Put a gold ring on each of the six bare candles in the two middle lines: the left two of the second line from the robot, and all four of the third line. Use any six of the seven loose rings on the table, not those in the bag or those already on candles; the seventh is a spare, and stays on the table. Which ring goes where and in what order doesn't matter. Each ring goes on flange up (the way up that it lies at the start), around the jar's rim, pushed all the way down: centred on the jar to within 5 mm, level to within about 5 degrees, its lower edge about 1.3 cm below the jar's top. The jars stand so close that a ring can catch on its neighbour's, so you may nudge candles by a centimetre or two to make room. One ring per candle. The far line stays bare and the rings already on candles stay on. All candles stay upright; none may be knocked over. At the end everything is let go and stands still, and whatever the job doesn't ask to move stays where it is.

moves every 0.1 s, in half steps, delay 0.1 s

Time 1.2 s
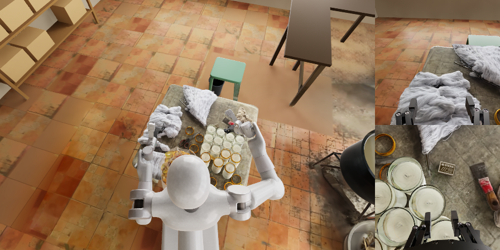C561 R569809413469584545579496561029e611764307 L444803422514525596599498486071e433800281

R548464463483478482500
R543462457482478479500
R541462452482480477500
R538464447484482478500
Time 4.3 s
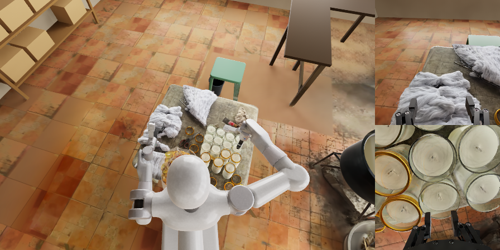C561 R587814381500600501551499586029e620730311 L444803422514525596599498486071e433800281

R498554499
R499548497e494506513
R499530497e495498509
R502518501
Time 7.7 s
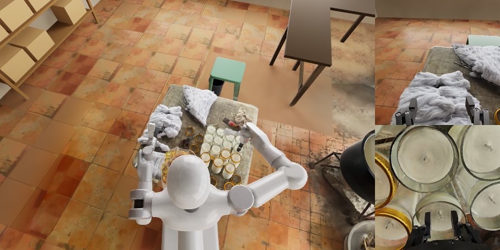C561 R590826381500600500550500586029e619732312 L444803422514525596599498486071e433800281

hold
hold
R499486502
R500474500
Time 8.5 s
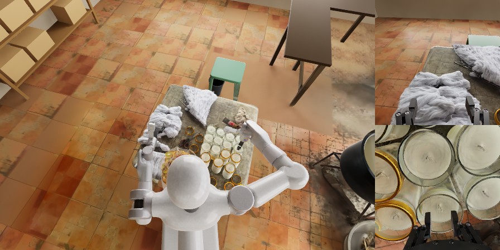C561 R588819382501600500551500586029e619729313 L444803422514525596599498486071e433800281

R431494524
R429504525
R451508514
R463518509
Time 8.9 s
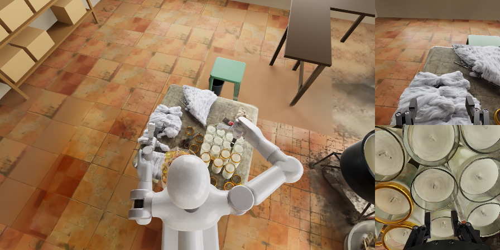C561 R576817387500600500551499586029e614730320 L444803422514525596599498486071e433800281

R467526510e479506527
R473522506e482500522
R489524503
R496526505
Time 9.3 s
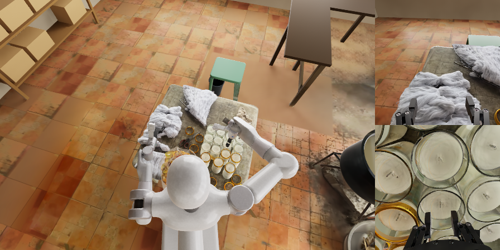C561 R571821388500600500551500586029e611731324 L444803422514525596599498486071e433800281

R495528496
R497522497
R499520497
R501514498
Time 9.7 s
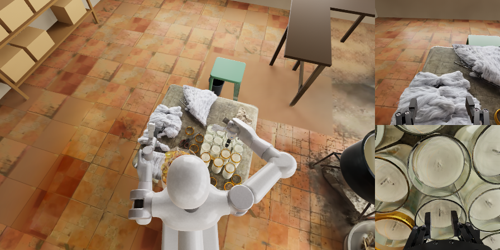C561 R570826389501600500551499586029e610733325 L444803422514525596599498486071e433800281

R499506497500500500526e499492502
R499502497500500500526e499490502
R502498501500500500518
R499498502500500500513
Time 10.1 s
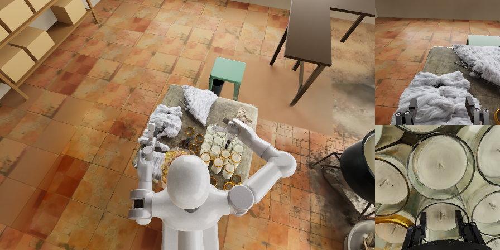C561 R570827388500600500551500586041e610732326 L444803422514525596599498486071e433800281

R499498502500500500513
R499498502502500501513
R499496502502500501513
R500492500500500500513
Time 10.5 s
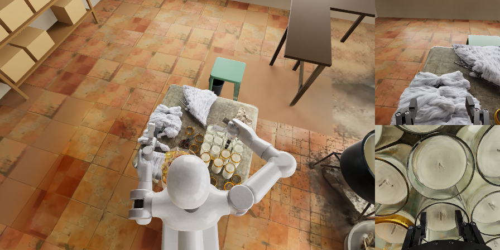C561 R570827388500600500551500586041e610732326 L444803422514525596599498486071e433800281

R501492498500500500513
R503492499500500500513
R504496499500500500513
R507498498500500500513
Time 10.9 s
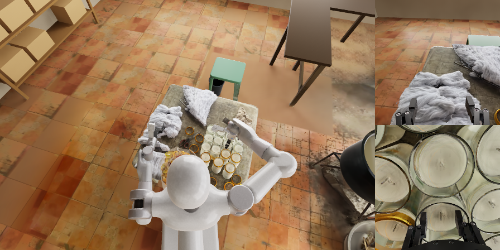C561 R570826388500600500551500586041e610732325 L444803422514525596599498486071e433800281

R504500499500500500513e500484500
R504502499502500501513e499484502
R503500505503500499513
R501500503503500499513
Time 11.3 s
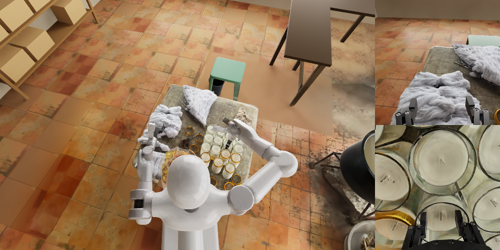C561 R571827387500600500551500586041e610730325 L444803422514525596599498486071e433800281

R500502500500500500513
R500502500500500500513
R500502500500500500487
R500502500500500500487
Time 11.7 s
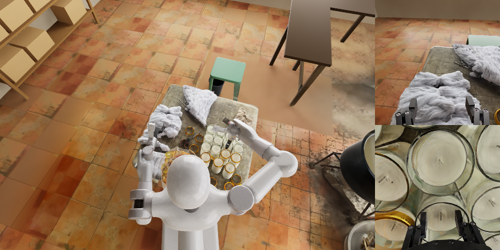C561 R571827388500600500551500586040e610730326 L444803422514525596599498486071e433800281

R500502500500500500489
hold
hold
R500500500
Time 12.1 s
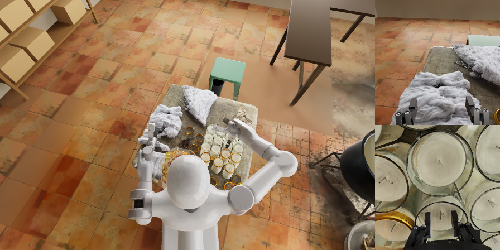C561 R571827388500600501551499586029e610729326 L444803422514525596599498486071e433800281

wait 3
R500486500
R500474500500498500500
R499460497500494500500
R497454491500492500500
R492462474502488501500
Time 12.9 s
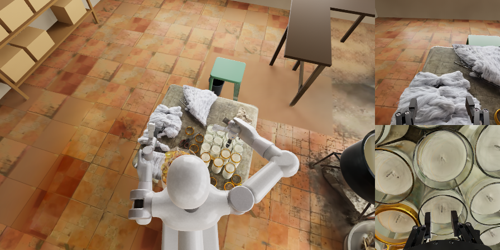C561 R571822387500600499549501587029e611727325 L444803422514525596599498486071e433800281

R486476458502488501500
R484492440500488500500
R481498435500488500500e519488473
R485512444500488500500e513492479
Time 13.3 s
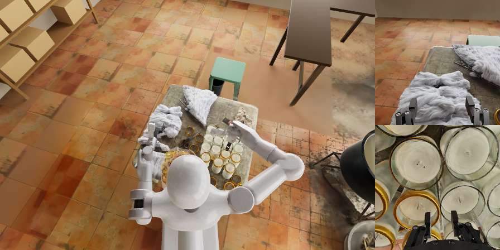C561 R567818378500600500541500591029e614724320 L444803422514525596599498486071e433800281

R488520458501490498500
R493516477
R496524486
R500530494500498500500
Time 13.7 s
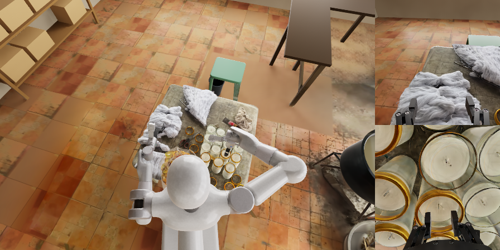C561 R565821371500600500536500593029e616724318 L444803422514525596599498486071e433800281

R498526493
R499520496
R500518500e495494509
R500512500500500500526e496490507
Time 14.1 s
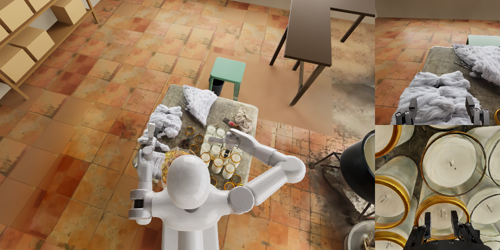C561 R565826370500600500535500594029e616726318 L444803422514525596599498486071e433800281

R503500503501498498526
R501496504502500501517
R499498502502500501512
R499498502502500501512
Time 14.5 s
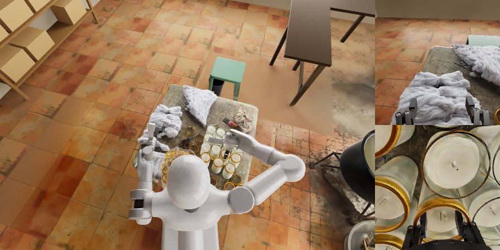C561 R565827370500600500535500594041e615725319 L444803422514525596599498486071e433800281

R499498504500500500512
R499494502500500500512
R499492502500500500512
R498492499502500501512
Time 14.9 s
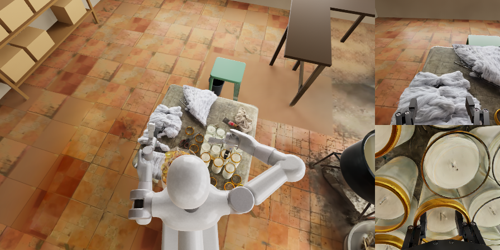C561 R565827370500600500535500594042e615725319 L444803422514525596599498486071e433800281

R497492495502500501512
R496494492500500500512
R497496491500500500512e498486499
R496498494500500500512e497484501
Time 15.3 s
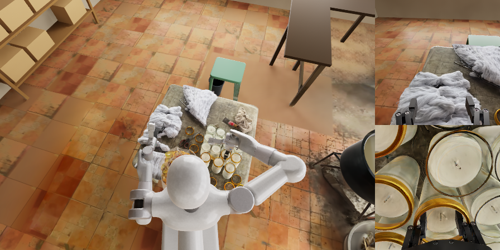C561 R565826368500600500535500594042e615725319 L444803422514525596599498486071e433800281

R499500497500500500512
R499502502502500501512
R500504500500500500512
R501504498500500500512
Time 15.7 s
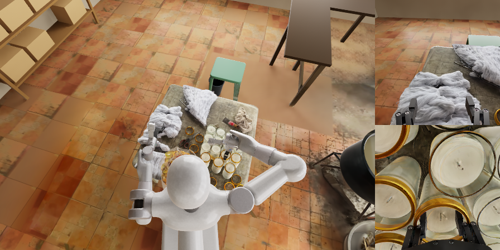C561 R564826368500600500535500594042e615723319 L444803422514525596599498486071e433800281

R501502498500500500512
R501502498500500500486e494486504
R501500498500500500486e494486504
R500498500500500500489
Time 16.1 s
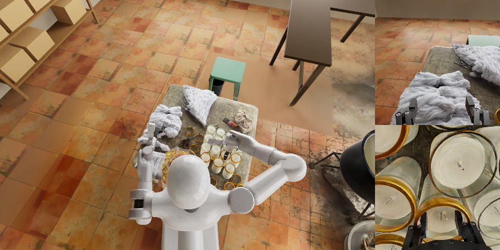C561 R565827368500600500535500594036e615722319 L444803422514525596599498486071e433800281

hold
R499504496
R500500500
R500500500
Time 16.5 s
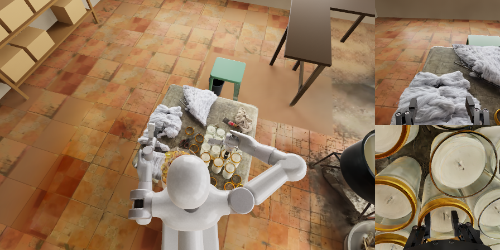C561 R564827368500600500535500594030e615722319 L444803422514525596599498486071e433800281

hold
hold
hold
hold
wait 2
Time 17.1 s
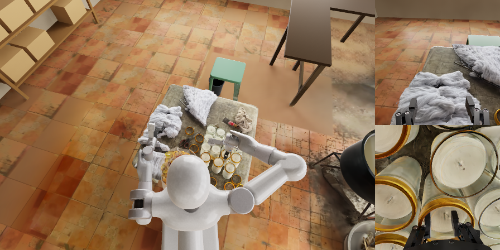C561 R564827368500600500535500594030e615721319 L444803422514525596599498486071e433800281

R500486500
R500474500
R496462505
R491456510
R473466525
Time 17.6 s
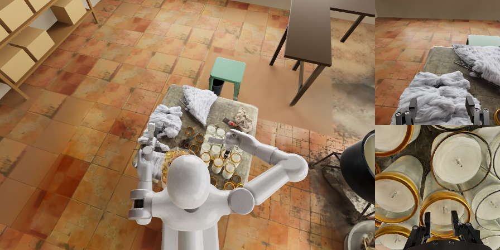C561 R564822368499600500535500594029e614719319 L444803422514525596599498486071e433800281

R458476537e465478543
R450494545e452484558
R448500550
R465504531
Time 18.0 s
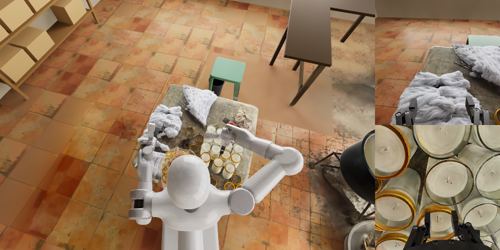C561 R556818375499600500535500593029e609716325 L444803422514525596599498486071e433800281

R475518519
R477526520
R479520514e468496527
R488524504e474492521
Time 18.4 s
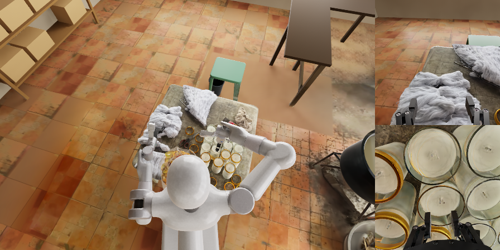C561 R550821379499600500535500594029e603718332 L444803422514525596599498486071e433800281

R499524508
R498524506
R498522499
R499520497
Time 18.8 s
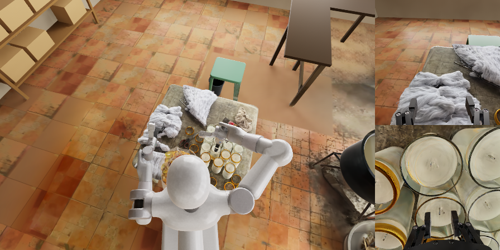C561 R549825380500600501535500594029e600718334 L444803422514525596599498486071e433800281

R500512500
R500506500498500499525e489494507
R500502500498500499525e492492506
R501500504501500498517
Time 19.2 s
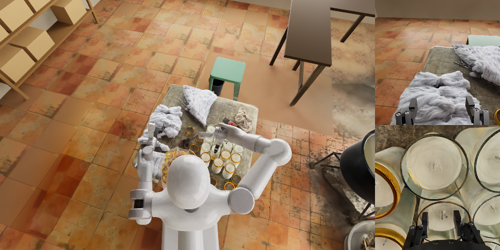C561 R549827380499600499535501594039e599718335 L444803422514525596599498486071e433800281

R501498504501500498512
R501498504503500499512
R499498504502500501512
R499496502500500500512
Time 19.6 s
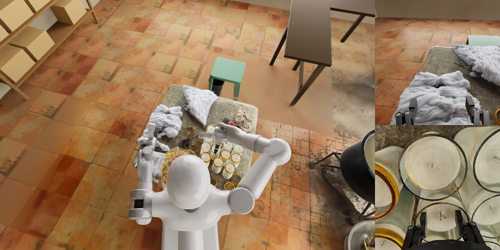C561 R549827380500600500535500594041e599718335 L444803422514525596599498486071e433800281

R498494499500500500512
R498492499500500500512
R498492499500500500512
R497494497500500500512
